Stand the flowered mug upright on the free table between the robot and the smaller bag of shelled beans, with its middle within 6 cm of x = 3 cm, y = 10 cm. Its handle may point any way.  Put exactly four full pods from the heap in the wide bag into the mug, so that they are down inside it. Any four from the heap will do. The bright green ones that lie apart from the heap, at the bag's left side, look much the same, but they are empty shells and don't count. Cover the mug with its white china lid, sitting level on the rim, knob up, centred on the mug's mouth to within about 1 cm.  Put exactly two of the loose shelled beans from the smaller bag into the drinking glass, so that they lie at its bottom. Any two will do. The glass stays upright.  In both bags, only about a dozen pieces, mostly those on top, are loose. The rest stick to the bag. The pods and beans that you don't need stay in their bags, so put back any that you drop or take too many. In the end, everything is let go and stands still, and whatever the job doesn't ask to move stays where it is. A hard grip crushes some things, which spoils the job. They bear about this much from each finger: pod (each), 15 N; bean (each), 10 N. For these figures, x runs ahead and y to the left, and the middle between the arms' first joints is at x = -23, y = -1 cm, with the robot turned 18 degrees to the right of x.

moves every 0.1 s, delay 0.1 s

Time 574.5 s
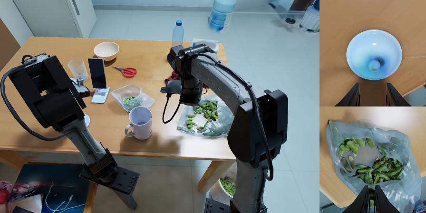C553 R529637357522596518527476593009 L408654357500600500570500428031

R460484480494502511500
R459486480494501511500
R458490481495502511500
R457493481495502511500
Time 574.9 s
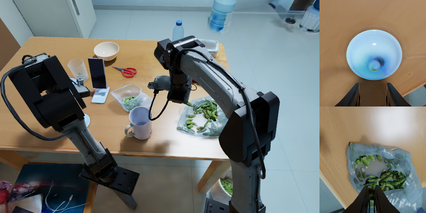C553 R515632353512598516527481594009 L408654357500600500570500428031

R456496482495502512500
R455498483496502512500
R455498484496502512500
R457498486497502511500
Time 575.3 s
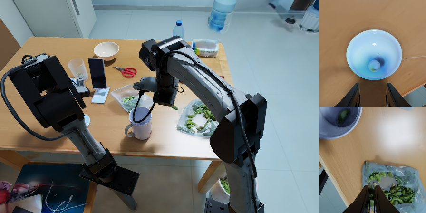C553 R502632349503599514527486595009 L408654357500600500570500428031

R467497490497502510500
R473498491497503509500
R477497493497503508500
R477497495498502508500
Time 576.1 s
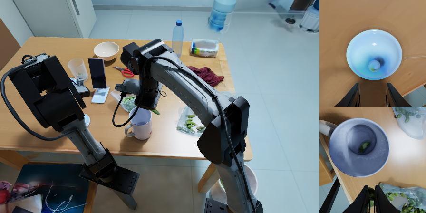C553 R488632345494599512529490595009 L408654357500600500570500428031

R487497496499501503500
R489497497499501503500
R491497497498501503500
R493498496498502502500
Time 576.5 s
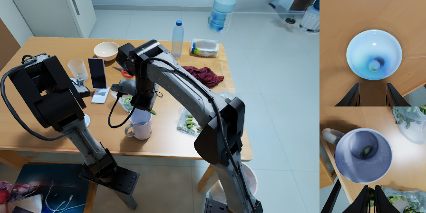C553 R485632345493599512528490595009 L408654357500600500570500428031

R493497496498502503500
R494497496498502502500
R495498496498501502500
R496498497499501502500
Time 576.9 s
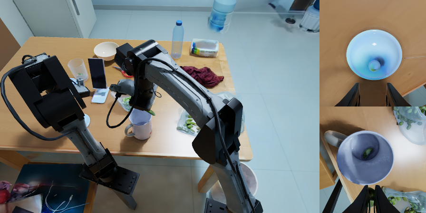C553 R484631345493599512529490595009 L408654357500600500570500428031

R497498497
R497498497498501502500
R498498497
R498498498
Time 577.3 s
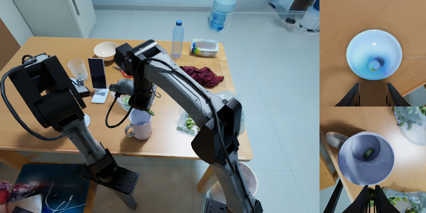C553 R484631344492599511529491595009 L408654357500600500570500428031

R499499499
hold
hold
hold
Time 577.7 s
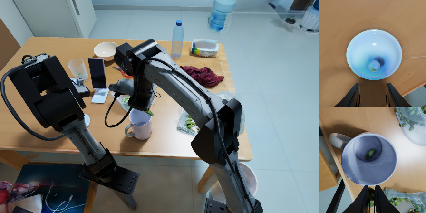C553 R483631344491599510530493595009 L408654357500600500570500428031

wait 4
R493508503
R485516505
R481527506499501499500
R480535505497501497500
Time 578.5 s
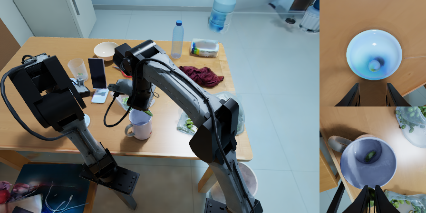C553 R481634345492599510530493595009 L408654357500600500570500428031

R486538504496501496500
R491537503496501495500
R497535500495500494500
R498533500495500494500
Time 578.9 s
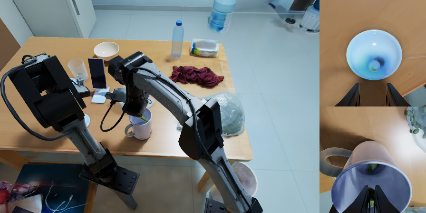C553 R478647346497600504530497595009 L408654357500600500570500428031

R499523500497500496507
R499512499499500498507
R499502499
hold
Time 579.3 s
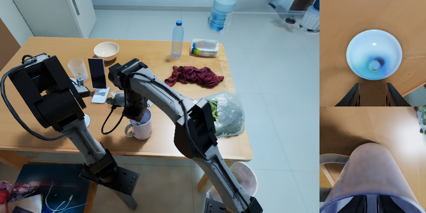C553 R477652346500600501531499595015 L408654357500600500570500428031

R500500498
R500500498
R500486498503499502500
R500471500505499505500
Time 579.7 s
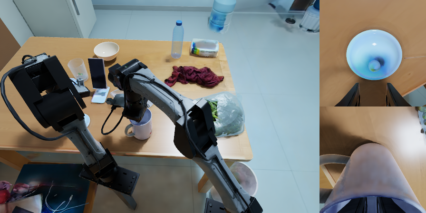C553 R477653346501600500530499595015 L408654357500600500570500428031

R504450502509501509500
R506431505513503513500
R519439506511511511508
R530457509507518508508
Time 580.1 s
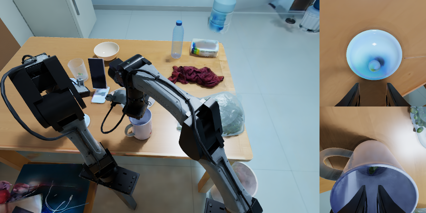C553 R478640345493599508532495595018 L408654357500600500570500428031

R540480512502523504500
R544494515499526502500
R544495515499526502500
R542490513501526503500
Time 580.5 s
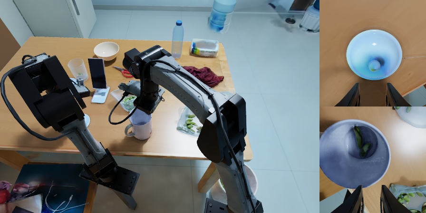C553 R492639347496600507554497584022 L408654357500600500570500428031

R541486512502526504500
R541485511503526503500
R542489511502526503500
R542493511501526502500
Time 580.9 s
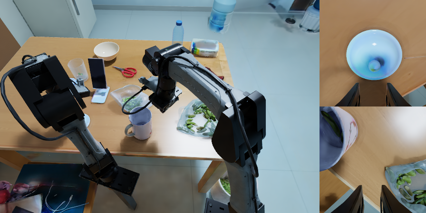C553 R505638350497600506574498568022 L408654357500600500570500428031

R543496511501526502494
R542497511501526502494
R542498510501526502500
R541499510502526502500
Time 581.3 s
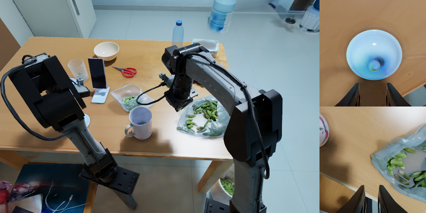C553 R519641352499600503589499546017 L408654357500600500570500428031

R541500510502526502500
R541501510502526502500
R541501511502526502500
R541501510501526502500
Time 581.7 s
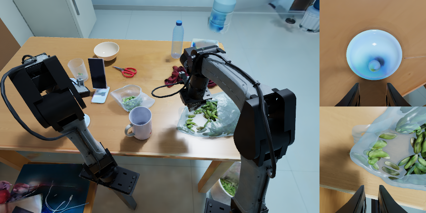C553 R533644354500600501598499521017 L408654357500600500570500428031

R540501509501525501500
R540502509501525501500
R535505507501523501500
R531507506500521501500
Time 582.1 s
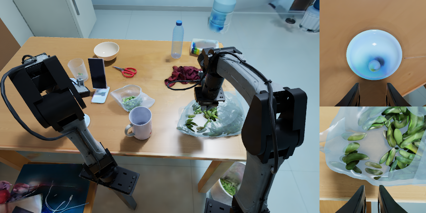C553 R546647357500600500600500495017 L408654357500600500570500428031

R521512505501514501500
R513514505501508500500
R509517504501504500500
R507514505
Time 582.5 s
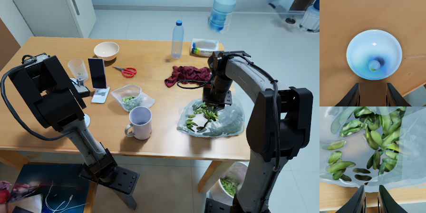C553 R551651357500600499599500484017 L408654357500600500570500428031

R506512505
R506510504
R506510504
R506511503
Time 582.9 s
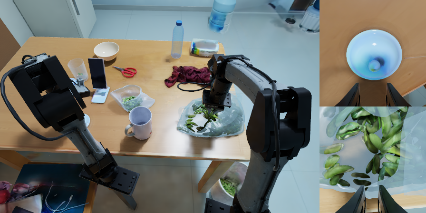C553 R551654358500600500599500484017 L408654357500600500570500428031

R506511503
R506511502
R505510502
R505509501
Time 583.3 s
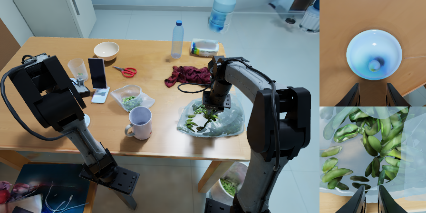C553 R552656358500600501599500483017 L408654357500600500570500428031

R505507502
R505507501
R505506501
R505506501
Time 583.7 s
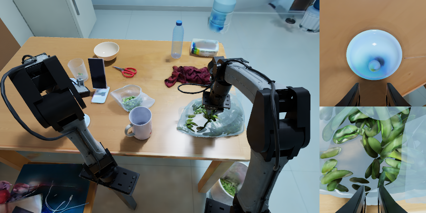C553 R552656358500600501599501483017 L408654357500600500570500428031

R504505500
R502503500
hold
hold
